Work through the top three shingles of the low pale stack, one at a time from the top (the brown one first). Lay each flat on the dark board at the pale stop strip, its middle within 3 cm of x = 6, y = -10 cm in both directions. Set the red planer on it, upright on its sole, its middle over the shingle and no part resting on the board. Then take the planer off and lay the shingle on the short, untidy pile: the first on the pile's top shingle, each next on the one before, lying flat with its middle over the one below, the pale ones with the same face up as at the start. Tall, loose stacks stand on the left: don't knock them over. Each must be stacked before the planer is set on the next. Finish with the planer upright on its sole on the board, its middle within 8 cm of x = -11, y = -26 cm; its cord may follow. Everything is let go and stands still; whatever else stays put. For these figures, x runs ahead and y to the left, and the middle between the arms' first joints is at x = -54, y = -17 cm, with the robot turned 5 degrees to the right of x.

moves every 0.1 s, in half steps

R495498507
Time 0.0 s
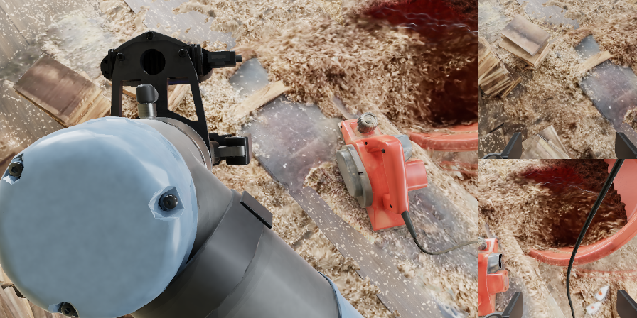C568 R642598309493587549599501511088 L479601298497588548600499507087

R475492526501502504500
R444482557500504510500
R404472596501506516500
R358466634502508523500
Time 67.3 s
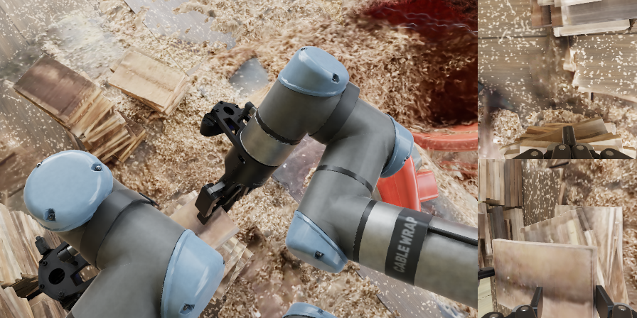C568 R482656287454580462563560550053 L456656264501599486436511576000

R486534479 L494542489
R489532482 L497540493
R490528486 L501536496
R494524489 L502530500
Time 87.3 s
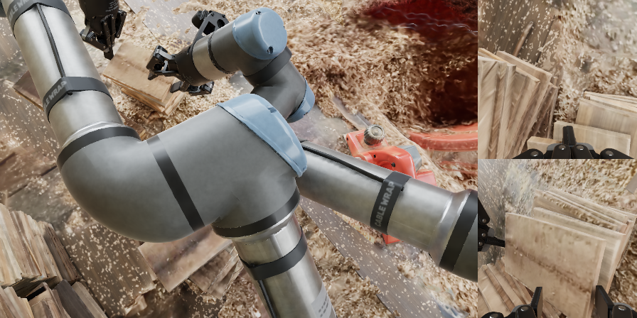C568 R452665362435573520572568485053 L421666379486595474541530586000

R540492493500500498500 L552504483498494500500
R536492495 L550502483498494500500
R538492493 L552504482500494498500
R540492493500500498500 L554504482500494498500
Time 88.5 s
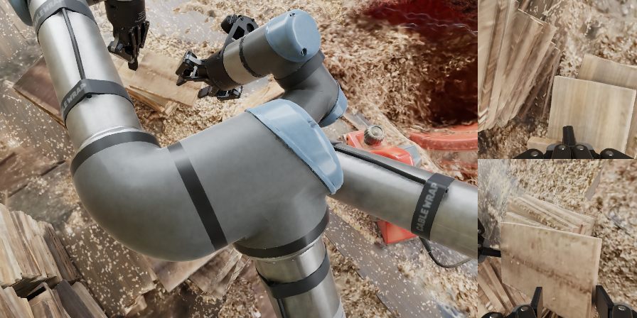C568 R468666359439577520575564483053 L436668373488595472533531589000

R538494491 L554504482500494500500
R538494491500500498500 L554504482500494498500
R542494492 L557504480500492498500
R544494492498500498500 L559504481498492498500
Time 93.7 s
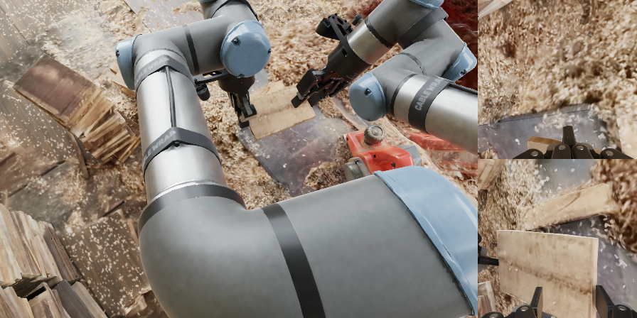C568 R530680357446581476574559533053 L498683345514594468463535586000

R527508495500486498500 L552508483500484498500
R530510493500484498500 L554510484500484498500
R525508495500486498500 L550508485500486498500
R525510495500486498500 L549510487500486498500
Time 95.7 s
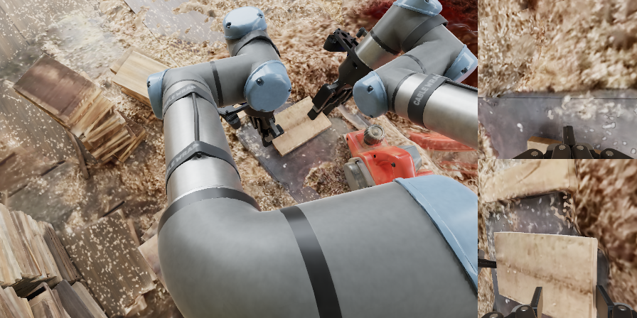C568 R541693356452582469569557544053 L511696339519593470449536578000

R502508500 L503502496
R507506503 L497500493
R511504506 L492500490
R511490506500500498500 L488490490502498500500
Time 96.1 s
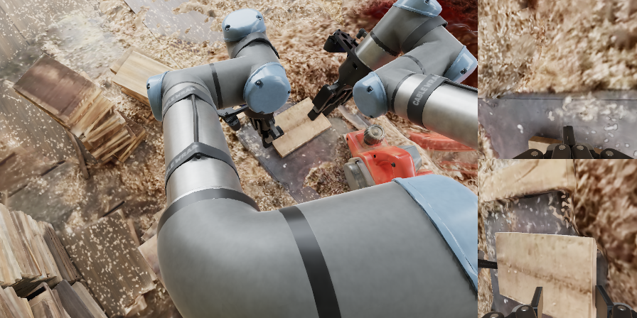C568 R541694357452582469569557544053 L511696339520593470449536578000

R513478507503502496500 L486480489
R511466504503502493500 L486472489504498501500
R507454503503504493500 L488466490
R506450501504504491500 L488464490502498498500
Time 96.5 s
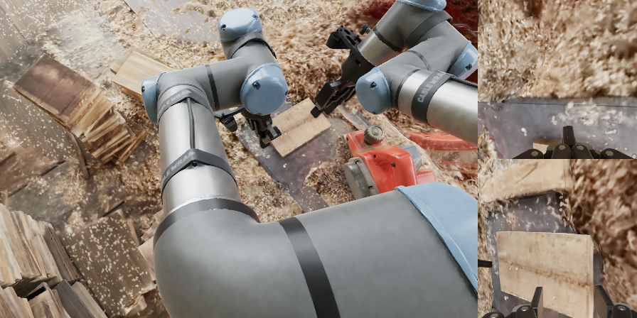C568 R543692357453583470570556544053 L510694338520594471448535578000

R500450498507506487500 L488466490505496497500
R499450494507508485500 L487470491505496497500
R496450491510510481500 L489474492505496495500
R496450491510512481500 L489478492505496495500
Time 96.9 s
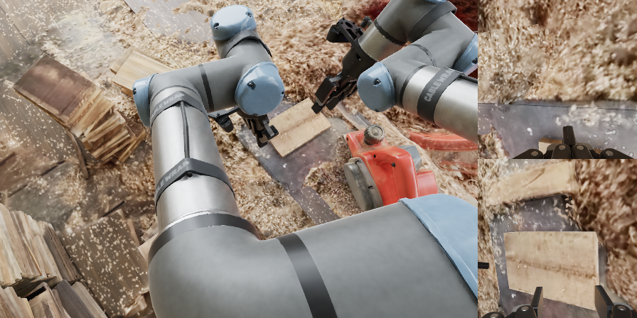C568 R543685357458587474575550544053 L508690337521594473448534578000

R496460489507510483500 L491482492505496497500
R496464491507510483500 L493484493505496497500
R496466491507510485500 L493486493505496497500
R496468491507508485500 L493488495505496497500
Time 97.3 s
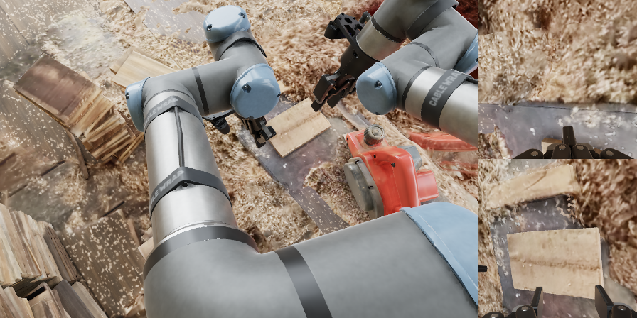C568 R542681356463590478580543542053 L507689336523594475447534578000

R496470489507508485500 L493488495505496497500
R498472489507508485500 L495490495505496497500
R498474491507508487500 L495490495
R498478491504506489500 L497490495
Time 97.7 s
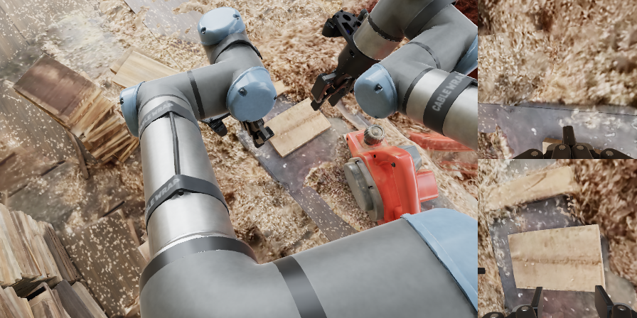C568 R541678355468593482584537540053 L506688335524594476446533577000

R497478493504506491500 L496492497
R497480493504504491500 L496492497502498498500
R497480495503504493500 L496492497
R497480495503504493500 L496492497
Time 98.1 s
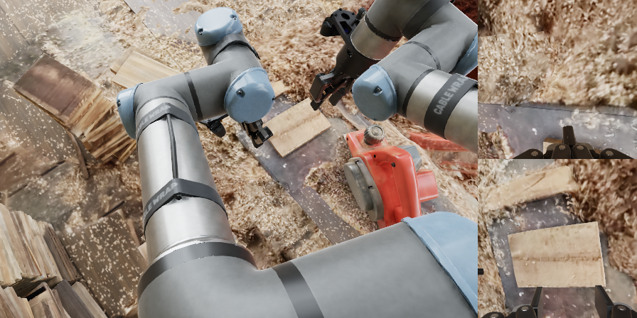C568 R541676354471594484586533539053 L505687335525594477446533577000

R499482496503504493500 L496492497502498498500
R499484496503504494500 L499494496
R499484496503504494500 L499494496
R498486498503504494500 L499494496502498498500
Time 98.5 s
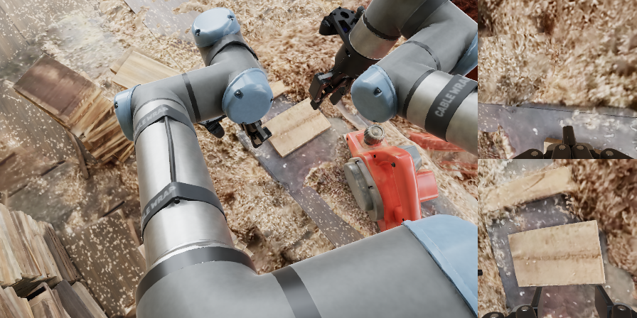C568 R541674354474595485588530538053 L505686334526594478446533577000

R498486498503504494500 L498496498
R498486498 L498496498
R498488498 L498496498
R498488498503502496500 L498496498
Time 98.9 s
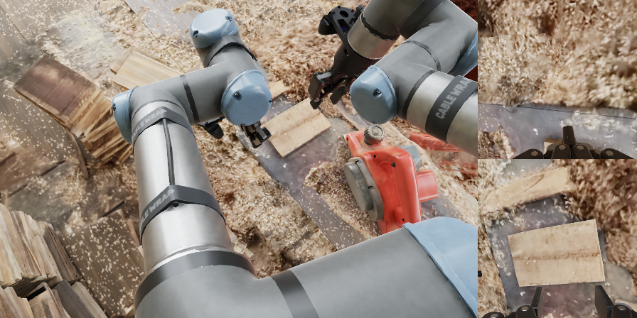C568 R541673353476596486589528537053 L505686334526594478445533577000

R498488498 L500494500502498498500
R498488498503502496500 L500494500
R498488498 L500496500
R498488498503502496500 L498496500
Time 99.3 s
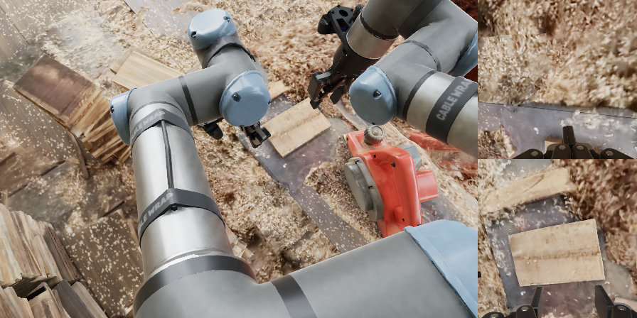C568 R540672353477596487589526537053 L504685334527594479445533577000

R498488498
R498488498503502496500
R500490498
R500492498
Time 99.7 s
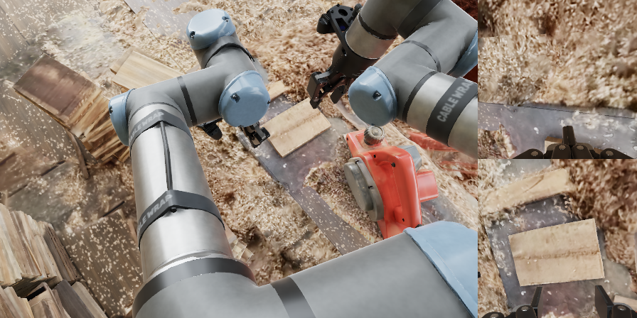C568 R540671353478597488590525536053 L504685334527594480445532577000

R500494498
R500494500
R500496500
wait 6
R509492487500502498500
R528474459502504492500
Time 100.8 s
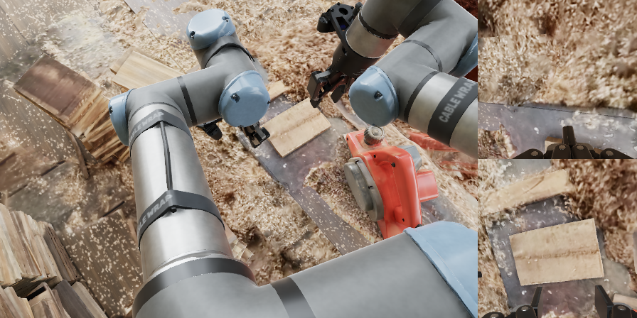C568 R540670353478597489590524536053 L504685334527594480445532577000

R561448414503508484500
R599428368506512477500
R634416330510514471500
R662420311512516468500
